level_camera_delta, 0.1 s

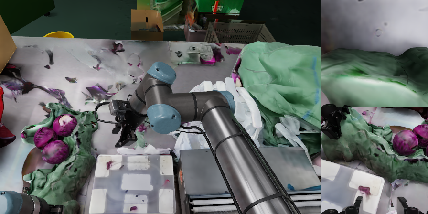R -97 668 398, -44 88 -15, -32 0 95, 52. L -315 834 196, -1 98 22, -100 0 -6, 58. Camera 902, 6 77 63, 100 -8 0

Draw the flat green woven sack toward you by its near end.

R498501501500501501500 L500502496499500500466
